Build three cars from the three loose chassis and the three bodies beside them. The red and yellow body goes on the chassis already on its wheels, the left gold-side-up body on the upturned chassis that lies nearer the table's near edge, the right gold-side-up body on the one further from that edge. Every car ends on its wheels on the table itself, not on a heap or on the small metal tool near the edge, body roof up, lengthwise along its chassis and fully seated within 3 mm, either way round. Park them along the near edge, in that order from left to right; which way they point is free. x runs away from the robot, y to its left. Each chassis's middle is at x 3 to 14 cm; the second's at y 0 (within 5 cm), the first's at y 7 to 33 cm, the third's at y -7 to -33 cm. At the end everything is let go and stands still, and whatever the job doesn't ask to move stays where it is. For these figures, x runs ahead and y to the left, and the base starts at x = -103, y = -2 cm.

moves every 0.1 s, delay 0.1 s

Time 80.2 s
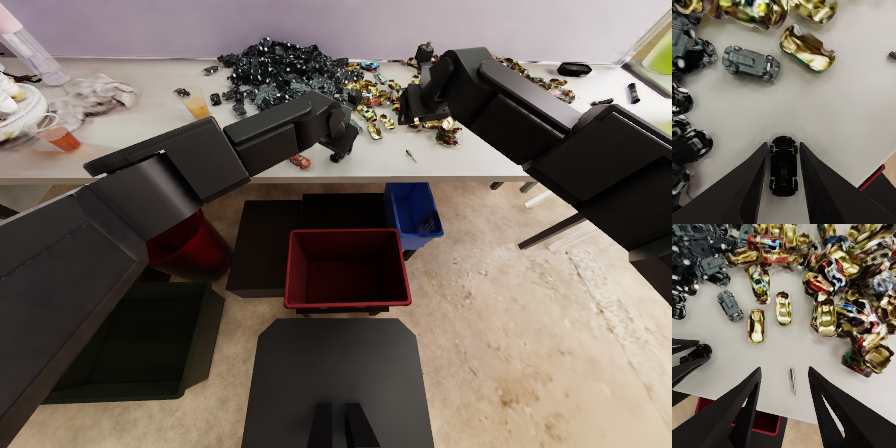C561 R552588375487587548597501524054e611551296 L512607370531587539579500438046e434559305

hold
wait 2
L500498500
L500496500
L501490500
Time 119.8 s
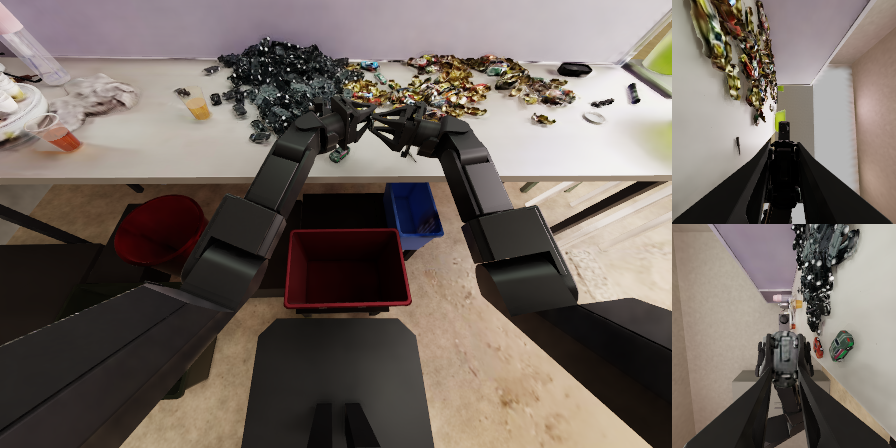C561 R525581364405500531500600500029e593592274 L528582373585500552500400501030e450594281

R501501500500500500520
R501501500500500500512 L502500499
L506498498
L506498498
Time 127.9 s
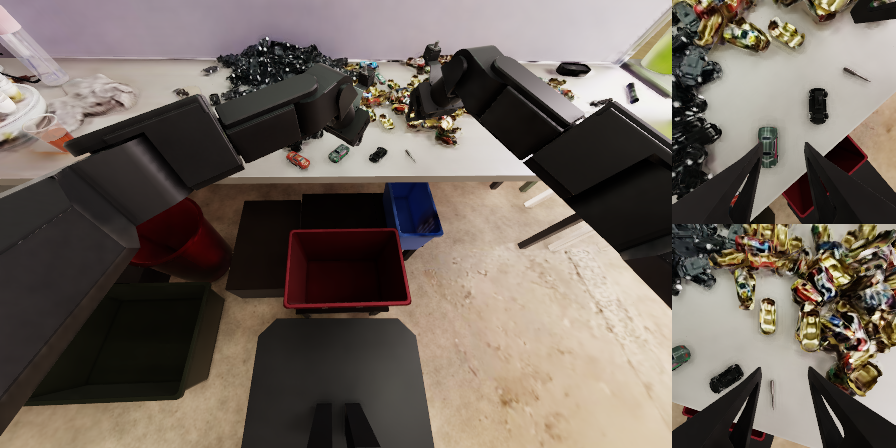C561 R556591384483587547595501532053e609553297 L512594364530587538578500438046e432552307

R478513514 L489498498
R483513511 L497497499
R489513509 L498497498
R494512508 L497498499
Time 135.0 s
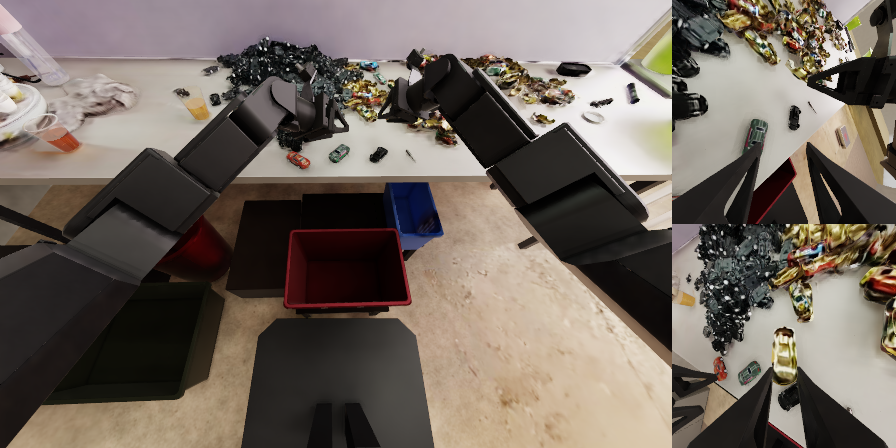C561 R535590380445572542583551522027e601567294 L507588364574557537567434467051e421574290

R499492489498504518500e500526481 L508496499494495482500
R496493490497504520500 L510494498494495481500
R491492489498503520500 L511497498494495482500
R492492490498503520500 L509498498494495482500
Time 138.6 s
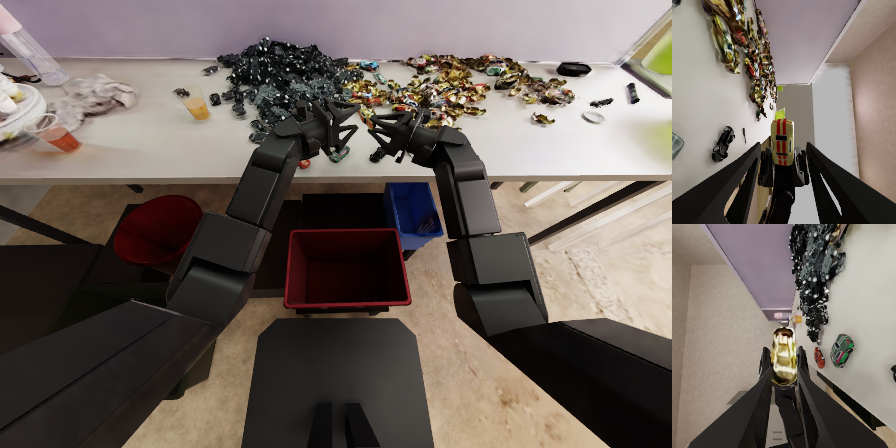C561 R524581362412500548500600500027e584600266 L519581368585498552500400496051e445597275

L507503503
L506503503501500501500
L504501502
L502501500500500500495
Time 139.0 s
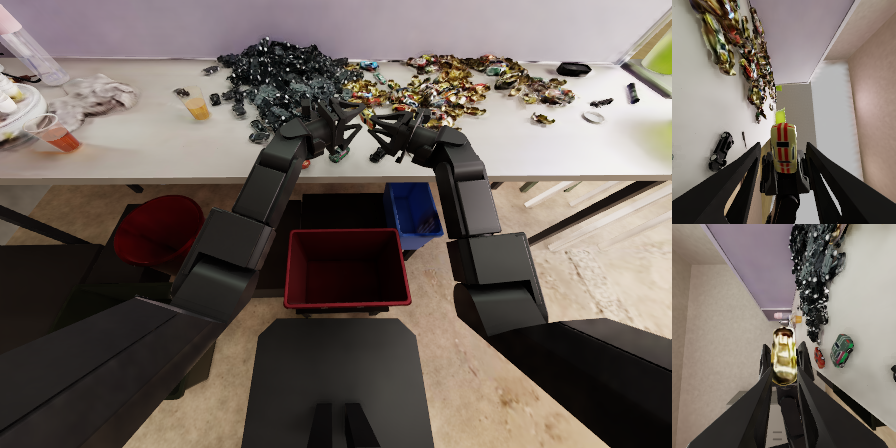C561 R524581362412500548500600500027e584600266 L522581369585497552501400493051e446597276

L500501500500500500495
L500501500500500500493
L500501500500500500493
L500501500500500500493
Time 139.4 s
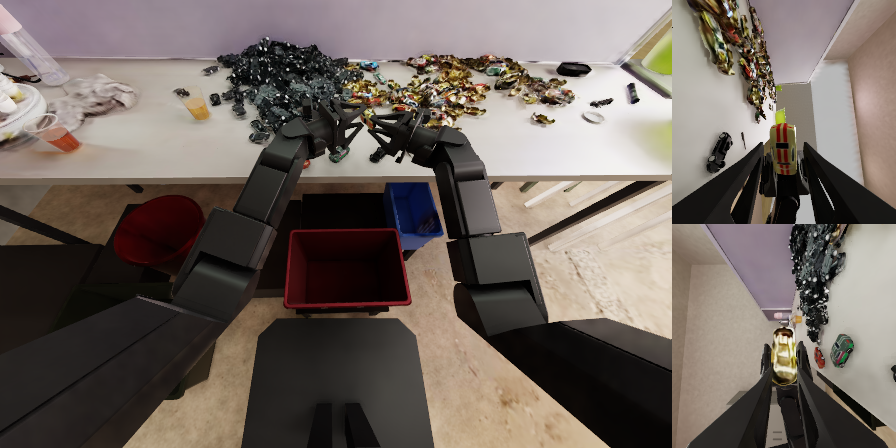C561 R524581362412500548500600500027e584600266 L522581369585497552501400493041e447597276

L500501500500500500493
L500501500500500500493
L500501500500500500493
L500501499500500500493
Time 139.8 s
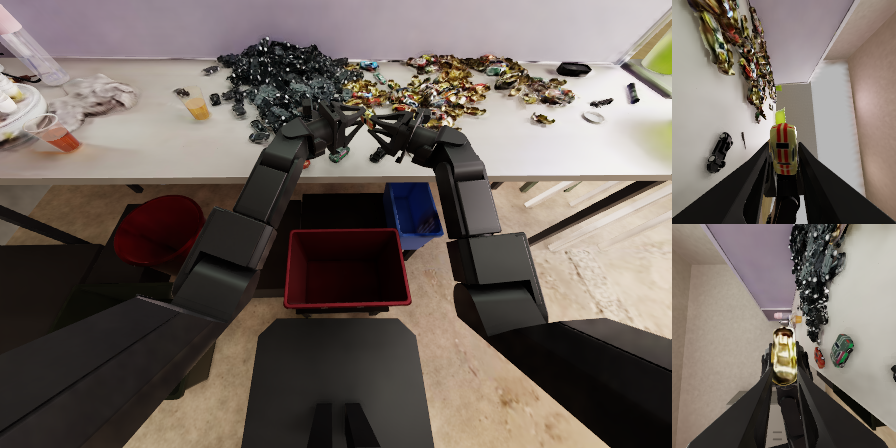C561 R524581362412500548500600500027e584600266 L522581369585497552501400493030e447597276

L500501499500500500493
L500501500500500500493
L500501500500500500495
L500501500500500500495
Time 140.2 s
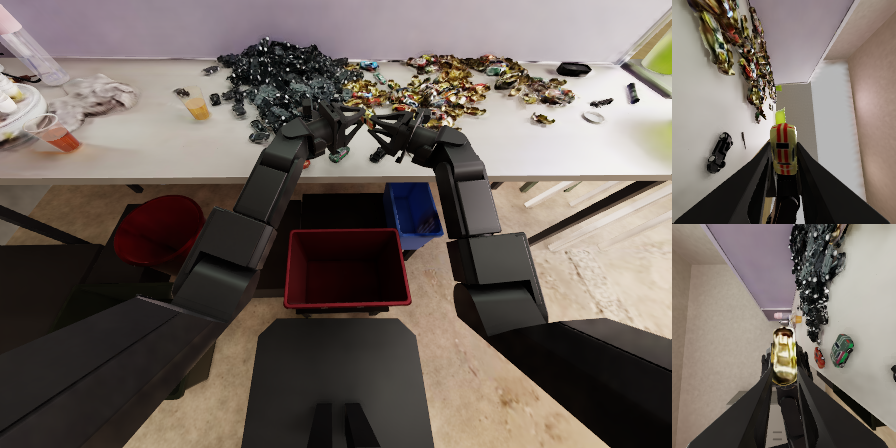C561 R524581362412500548500600500027e584600266 L522581369585497552501400493028e447597276

L500501500500500500507
hold
hold
hold
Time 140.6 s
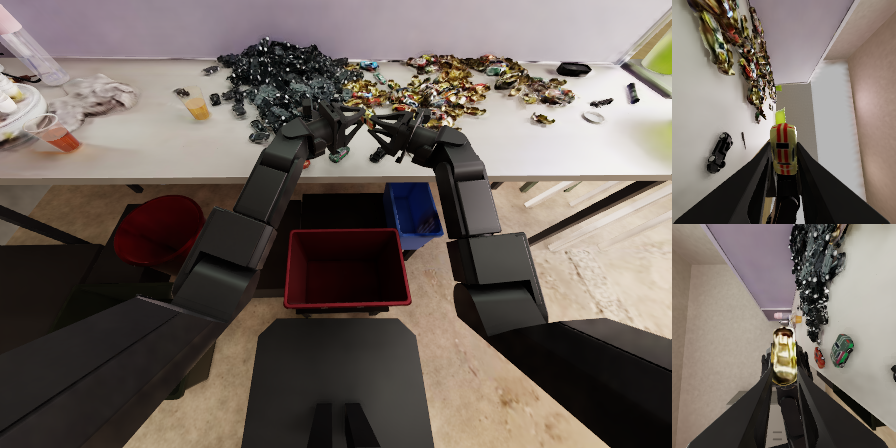C561 R524581362412500548500600500027e584600266 L522581369585497552501400493028e447597276

R500500500500500500522
R500500500500500500522
R500501500500500500513
hold
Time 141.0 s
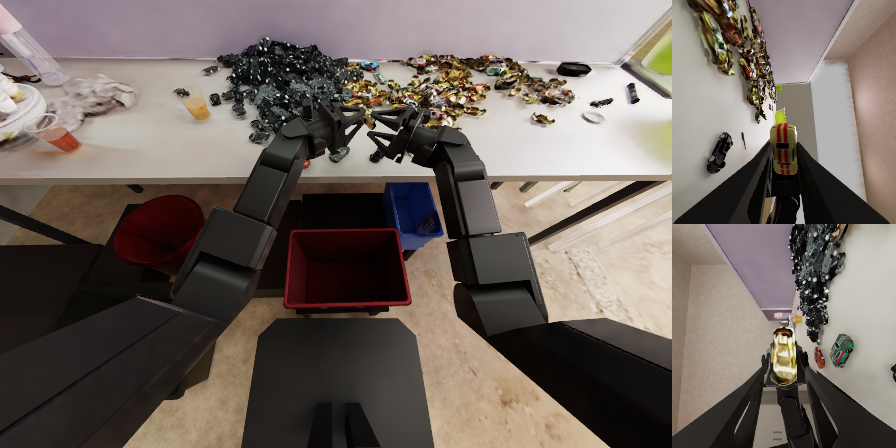C561 R524581362412500548500600500048e585600266 L522581369585497552501400493028e447597276

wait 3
R506500498
R512500497
R524501494
R533502492
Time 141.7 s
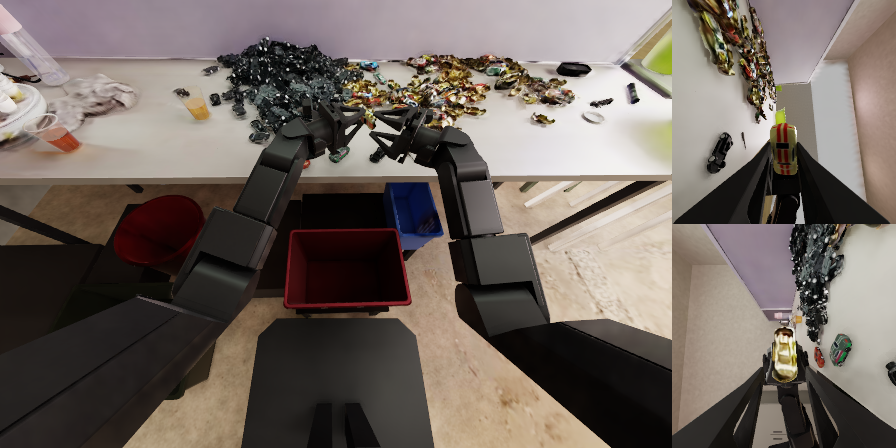C561 R528581362412499548499600500048e587600265 L522581369585497552501400493028e447597276

R539502493 L500502499501501503500
R539501494 L500503499502502506500
R531501496 L499501500502503507500
R532502497 L496499502504503509500
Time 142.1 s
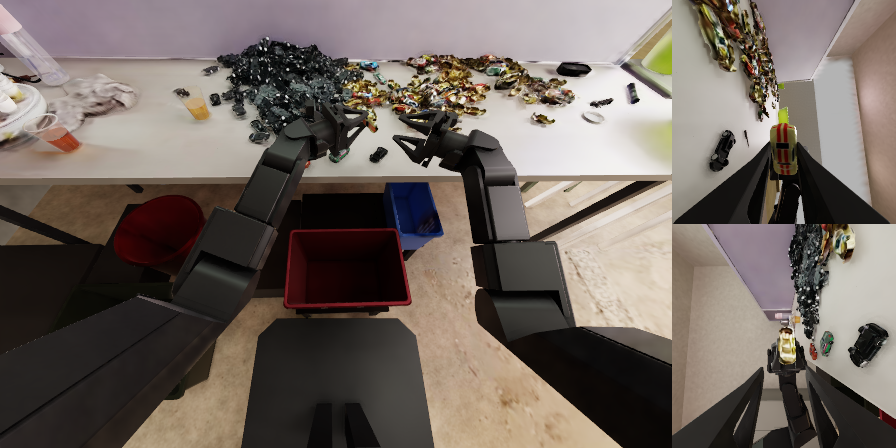C561 R542581359413500548500600500048e595598261 L524582368587501549505400492028e446596277

R534502497 L492501503505503512500
R538504500 L489504503504502513500
R539505501 L489503503505502513500
R538505501 L491501501506503513500
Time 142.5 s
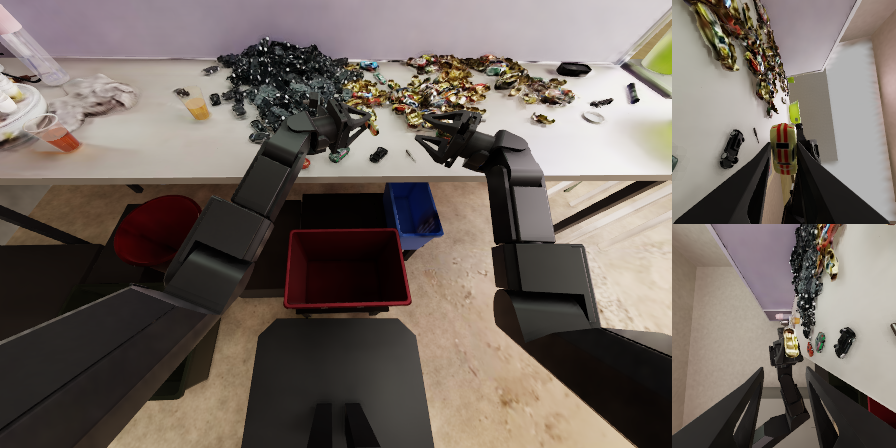C561 R555580358412499547499600501048e601596259 L525584368588513545520403487028e444592281

R537504502e513494498 L491500502505503513500
R523503503e507496500 L491500502506504515500
R508502503 L491499501507505517500
L491498501507505518500
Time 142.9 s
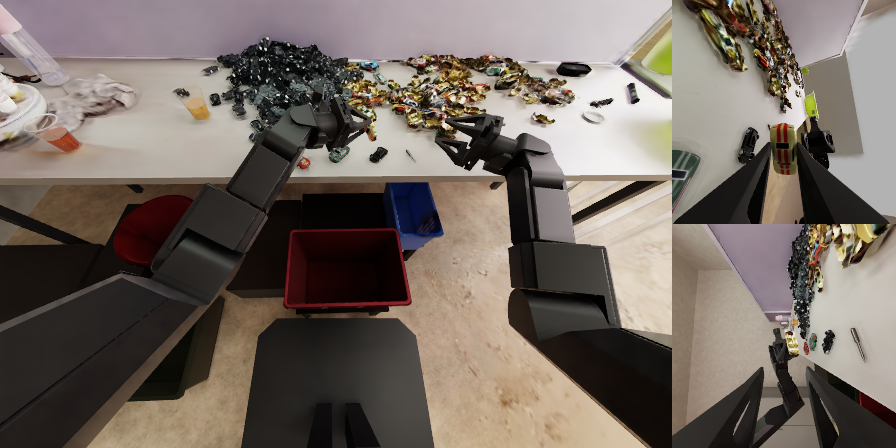C561 R564582358413500548499600500048e604595258 L525587368587528540539410480028e440587286

L491498501508505518500
L492499500508506517500
L492500500507506517500
L491501501507505518500
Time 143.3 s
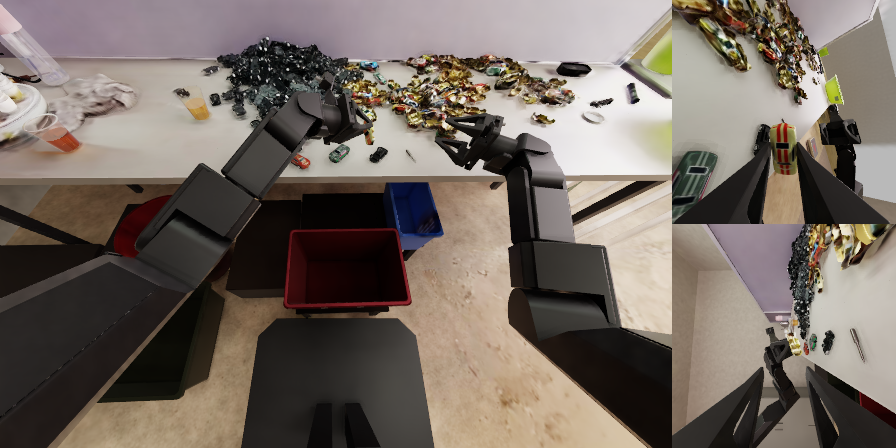C561 R565582359413499549499600500048e604595258 L525589368581546536557424469028e437580292

L492500502508505518500
L493499501507505518500
L492501500507505518500
Re505497500 L492500500507506517500
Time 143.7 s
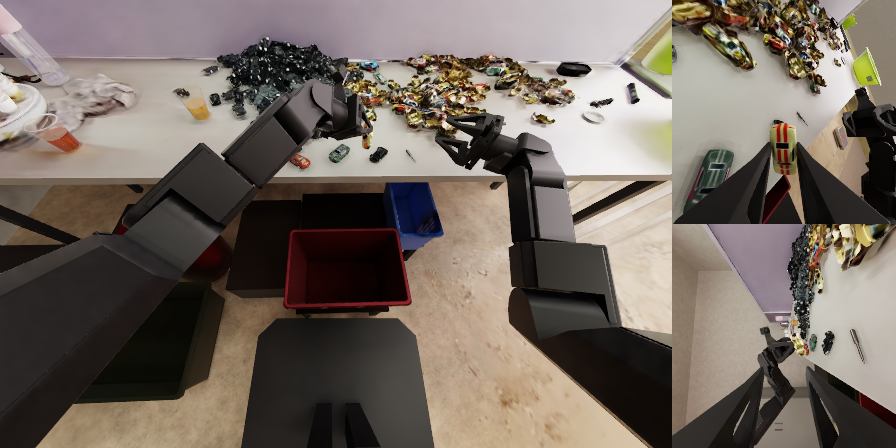C561 R565581359413500549499600500048e605594258 L525590367570563535571444458028e436573298

Re506497499 L491501501506505517500
R499503499 L490502502507505518500e499485510
R498502500 L491503501507505518500e500486509
R497502500 L496503500505505516500
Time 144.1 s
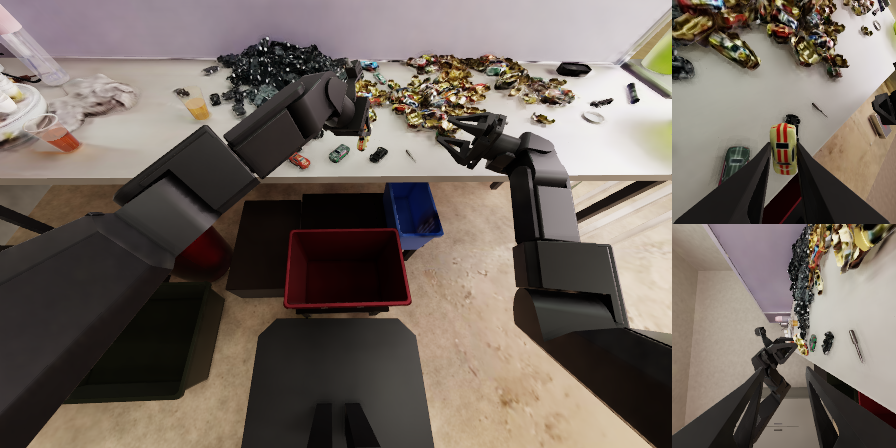C561 R566581359413500549500600500048e606594258 L523593367555576535579467449028e437566302

R498501500 L497502500506506517500
L498500502506506516500
L500503500505506515500
L504506500504504513500
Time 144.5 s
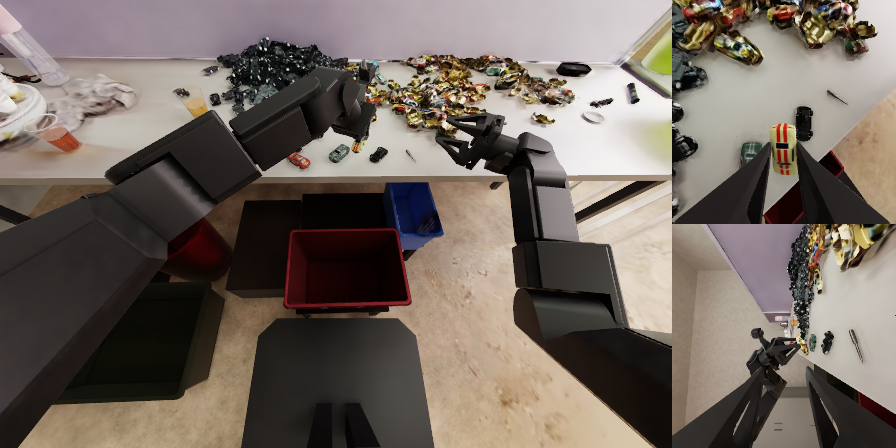C561 R565582359413500549500600500048e606594258 L522594367538584538580490441028e439560306

L508507499503503510500
L510507500502502505500
L509507501501501502500
L506507502
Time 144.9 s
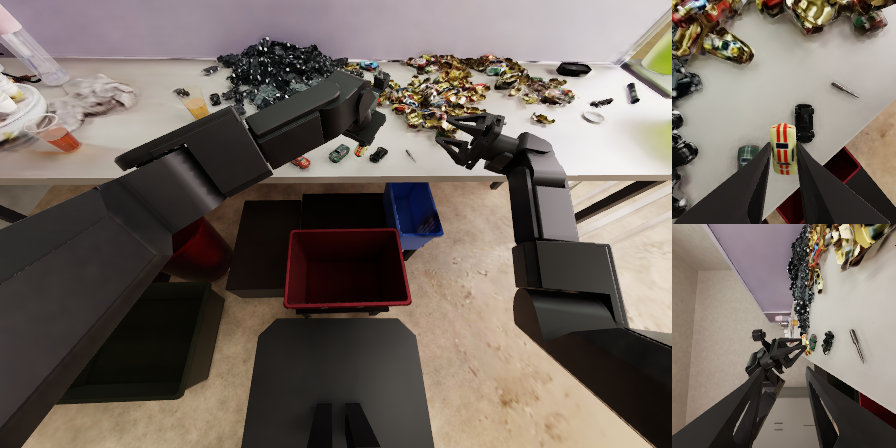C561 R565581359413500549499600500048e606594258 L526597367532586539578499438028e443558308

L505506501
L506506500
L506506500
L505507500
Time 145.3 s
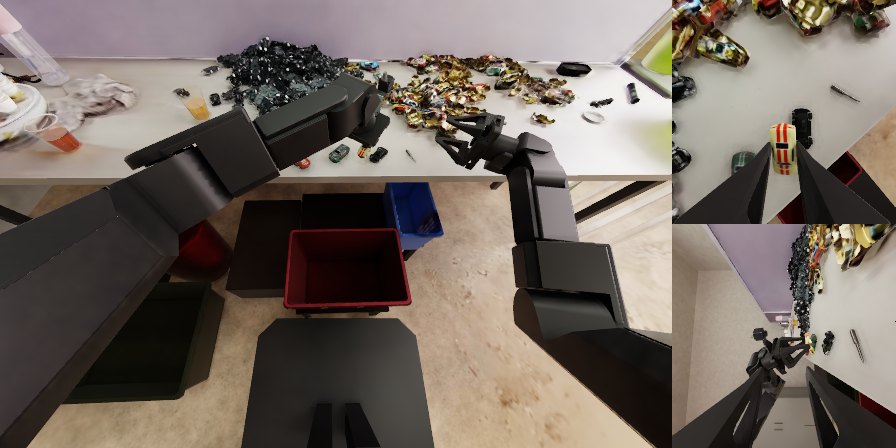C561 R565581359413500549499600500048e606594258 L528599367531586539579500438028e446558309

L505507500
L503507499
L501506498
L500505498
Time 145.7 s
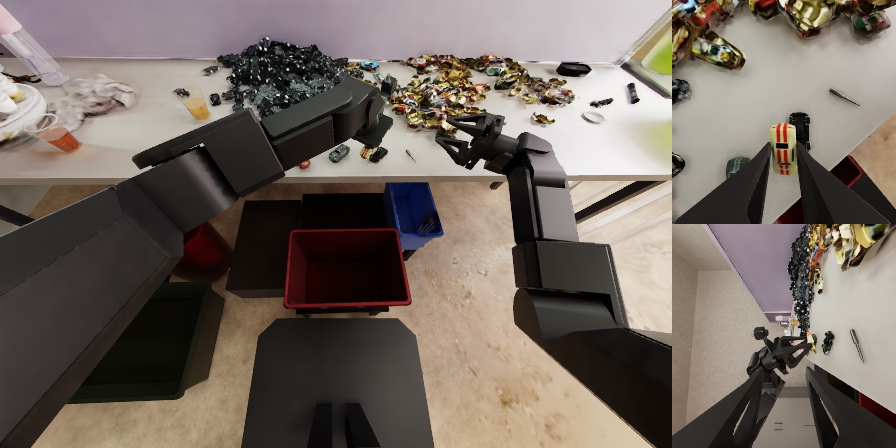C561 R565581359413500549499600500048e606594258 L529599368531586540579500438028e448559309

L500504498
L499505498
L500505498
L499504499
L499502499
hold
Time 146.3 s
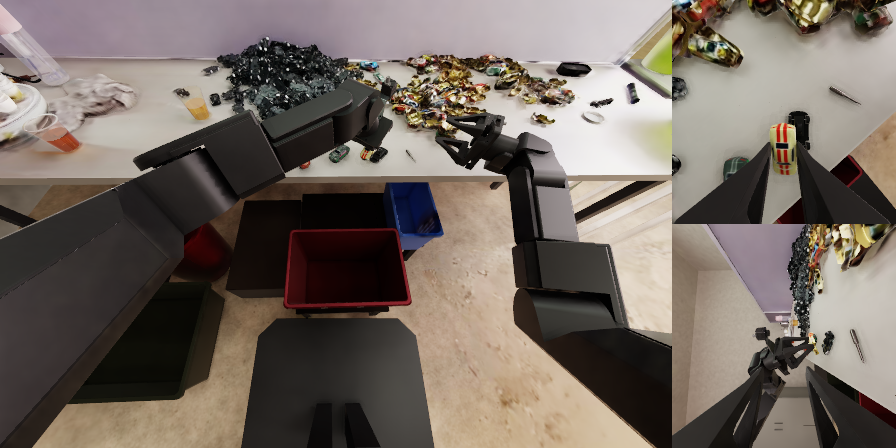C561 R565581359413500549499600500048e606594258 L529600367531586539579500438028e448559309

hold
L502502500501501502500
L504504501502502503500
L509505501502503503500
L510504502502503503500
